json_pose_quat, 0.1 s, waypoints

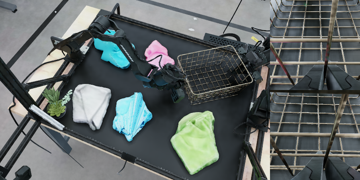R 193 -318 52, -52 69 -50, 80 60 0, 2. L 40 -115 51, 55 -71 -44, -79 -61 0, 2. Camera -595 -131 991, 47 20 -86, 39 -92 0
{"right": {"position": [0.193, -0.318, 0.052], "rotation": [0.448, -0.386, -0.775, -0.225], "gripper": 0.002}, "left": {"position": [0.040, -0.115, 0.051], "rotation": [0.235, 0.761, -0.374, 0.474], "gripper": 0.002}}

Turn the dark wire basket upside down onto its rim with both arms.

{"right": {"position": [0.187, -0.318, 0.087], "rotation": [0.471, -0.462, -0.721, -0.213], "gripper": 0.000}, "left": {"position": [0.045, -0.108, 0.087], "rotation": [0.280, 0.775, -0.336, 0.457], "gripper": 0.000}}
